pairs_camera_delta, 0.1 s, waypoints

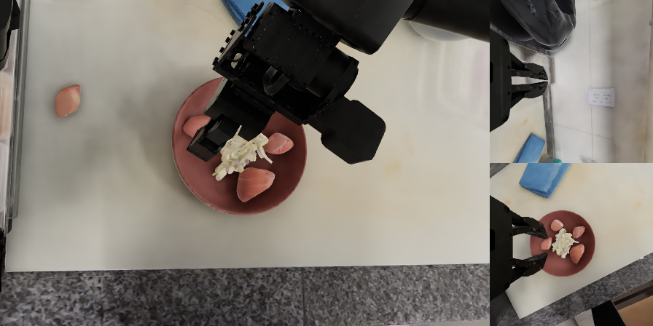R -44 -44 708, -34 20 92, -44 83 -34, 40. L -237 -237 532, -3 -88 47, 93 14 33, 4. Camera 716, 34 -18 -92

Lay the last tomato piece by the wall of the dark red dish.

R: position x=+8 y=-14 z=-43 rotation rx=-3.3 ry=+3.1 rz=+7.1 grip=+13 | L: grip=+1
